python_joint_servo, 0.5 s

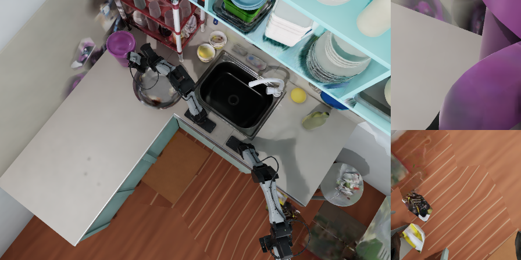R joints -132 121 123 -63 0 0, -343 -541 194, -32 -36 -88, -75 67 0, 98. L joints 77 114 70 7 -41 -26, 8 671 110, -50 74 -45, 83 56 0, 11. Camera -307 -30 1656, 14 10 -98, 58 -81 0
right.servo_j([-2.303, 2.115, 2.141, -1.091, -0.004, 0.005])
right.gripper.move(0.098)
left.servo_j([1.337, 1.983, 1.220, 0.123, -0.720, -0.456])
left.gripper.move(0.011)

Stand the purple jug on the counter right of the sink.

left.servo_j([1.337, 1.940, 1.267, 0.014, -0.721, -0.452])
left.gripper.move(0.000)
